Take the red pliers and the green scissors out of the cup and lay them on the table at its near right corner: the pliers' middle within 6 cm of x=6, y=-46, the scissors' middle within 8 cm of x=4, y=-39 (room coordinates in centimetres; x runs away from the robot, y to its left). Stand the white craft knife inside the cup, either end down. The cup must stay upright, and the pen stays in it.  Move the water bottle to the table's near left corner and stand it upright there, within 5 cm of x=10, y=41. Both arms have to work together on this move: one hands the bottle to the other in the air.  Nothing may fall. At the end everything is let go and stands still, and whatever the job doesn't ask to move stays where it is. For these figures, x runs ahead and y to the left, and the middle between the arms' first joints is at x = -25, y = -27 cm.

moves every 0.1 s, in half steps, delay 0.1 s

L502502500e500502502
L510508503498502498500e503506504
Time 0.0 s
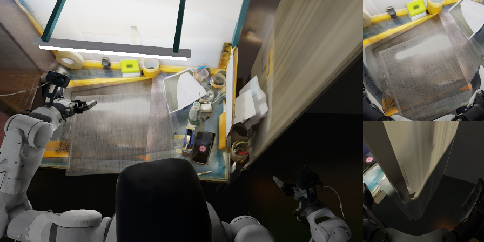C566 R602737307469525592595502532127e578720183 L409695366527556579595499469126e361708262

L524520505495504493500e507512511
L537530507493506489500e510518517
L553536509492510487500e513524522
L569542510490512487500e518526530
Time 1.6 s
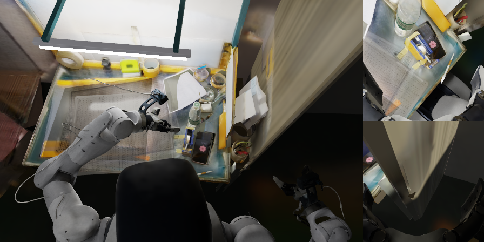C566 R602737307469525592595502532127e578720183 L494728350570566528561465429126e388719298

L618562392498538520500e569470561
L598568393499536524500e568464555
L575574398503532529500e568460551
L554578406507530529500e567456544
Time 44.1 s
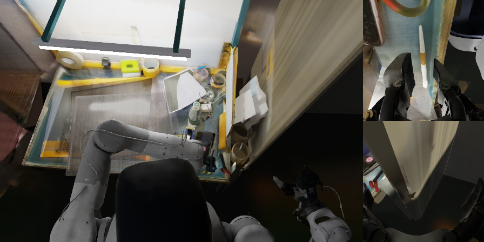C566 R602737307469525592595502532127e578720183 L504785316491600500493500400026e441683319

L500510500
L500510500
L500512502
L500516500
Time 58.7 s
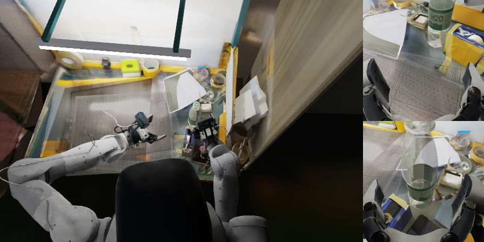C566 R519753368462521590592499539101e544766238 L477759363583521552553500415107e372703291

R488504531
R492502517
R494502513
R494504515
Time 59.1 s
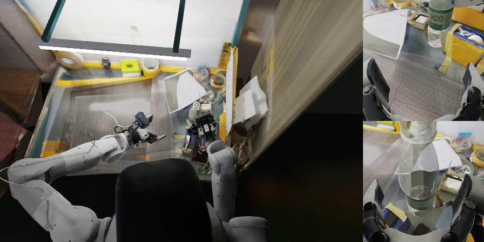C566 R517754373462521590592499539101e543766242 L477759363583521552553500415107e372703291

R494502515
R494502513
R494502513
R495502511
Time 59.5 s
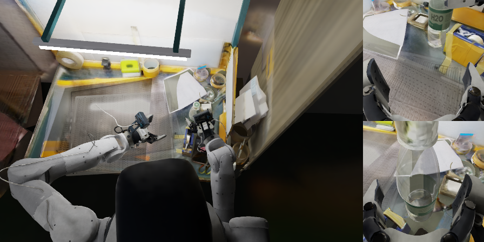C566 R516754376462521590592499539101e542766244 L477759363583521552553500415107e372703291

R495502511
R497502510
R498500504500500502460
R500500502500500502460
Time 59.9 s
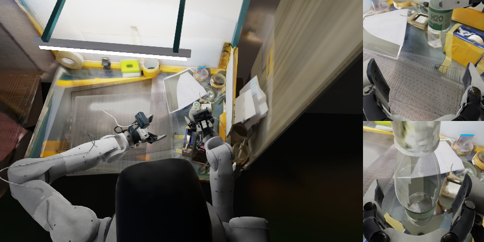C566 R515755377462521590592499539095e542766246 L477759363583521552553500415107e372703291

R500500500500500500460
R500500500500502500479
R502500500500502500489
R500500500500500500489
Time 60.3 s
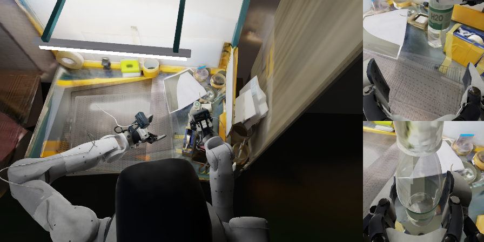C566 R515755378462521590592499539061e542766246 L477759363583521552553500415107e372703291

R500500500500500500489
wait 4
R495472511
R491444521
R492446519
R471456509504488500490
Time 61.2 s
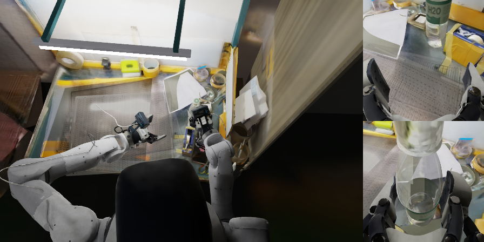C566 R514749380463521590592500538061e541766250 L477759363583521552553500415107e372703291

R447462502500476500490
R451462502502478500490
R448478494502476500490
R436494480500470500490
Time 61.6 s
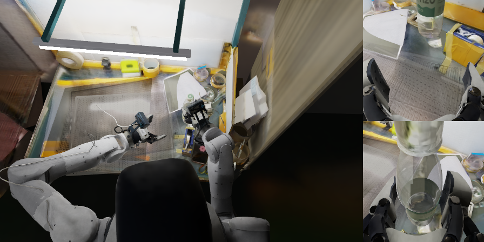C566 R505742380450520584586500551061e540765257 L477759363583521552553500415107e372703291

R452498484500478498490
R454498484500480498490
R438500476500474500490
R440500477500474500490
